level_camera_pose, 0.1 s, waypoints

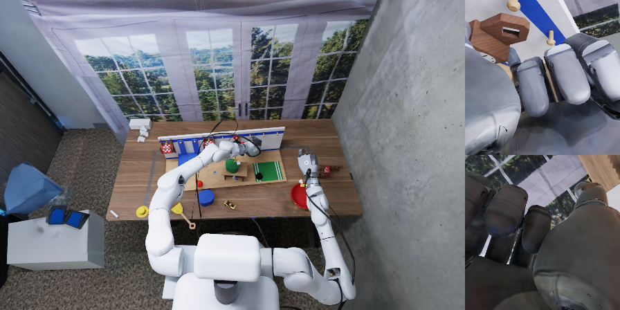R 388 1118 728, 38 58 72, 7 76 -65, 41, tips -59 -132 244, -56 -182 245, -21 -128 155, -1 -126 152, 16 -134 143. L 112 1202 876, -8 42 90, 99 -5 11, 44, tips -76 147 217, -76 202 217, -33 154 119, -11 157 116, 4 170 108. Camera 1381, 0 83 55, 100 0 0
R597779432538558572507576435041t500500500i500500500m500500500r500500500l500500500 L528800469492542590599495511044t500500500i500500500m500500500r500500500l500500500

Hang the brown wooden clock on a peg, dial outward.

R597779432539558572508575435044i500501500 L528800469492542590599494512000i500501500
